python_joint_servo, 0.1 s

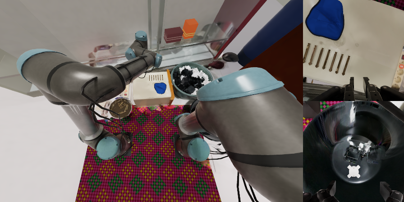R joints 16 -97 132 -125 -90 21, 227 -571 94, -1 0 -100, 100 -8 -1, 87. L joints 64 -63 89 -116 -90 -47, 637 83 105, 0 0 -100, -35 94 0, 22. Camera 67 9 747, 38 1 -93, 2 -100 -1
right.servo_j([0.279, -1.686, 2.300, -2.184, -1.576, 0.361])
right.gripper.move(0.087)
left.servo_j([1.115, -1.098, 1.554, -2.025, -1.574, -0.817])
left.gripper.move(0.022)

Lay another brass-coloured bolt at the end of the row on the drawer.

right.gripper.move(0.088)
left.servo_j([1.149, -1.142, 1.529, -1.956, -1.576, -0.810])
